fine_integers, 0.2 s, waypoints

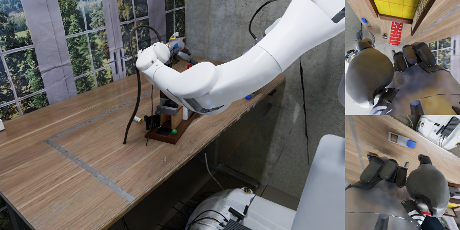R 349 -297 95, -24 5 -97, -87 44 24, 33, tips -71 -138 230, -68 -182 230, -38 -144 129, -10 -143 128, 2 -156 117. L 499 -56 212, -29 -57 -77, 81 -58 12, 67, tips -74 125 224, -73 205 225, -30 148 125, -9 148 127, 6 160 114. Camera -58 863 550, 51 -71 -48, -81 -58 0
34873,-29676,9508,15542,-25046,-2513,3342,-7063,-13831,22966,-6832,-18244,22970,-3826,-14364,12870,-1046,-14323,12836,170,-15599,11701,49907,-5588,21195,23602,11496,-7613,6681,-7365,12500,22443,-7306,20511,22451,-3027,14838,12455,-905,14820,12702,645,15988,11372

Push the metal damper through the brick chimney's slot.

32759,-29704,8786,16628,-23785,-1010,3238,-7092,-13784,22976,-6799,-18169,22953,-3831,-14371,12860,-1046,-14324,12835,170,-15600,11701,49924,-5583,21207,23604,11489,-7609,6939,-7364,12503,22444,-7294,20485,22453,-3027,14838,12455,-903,14818,12707,643,15993,11367
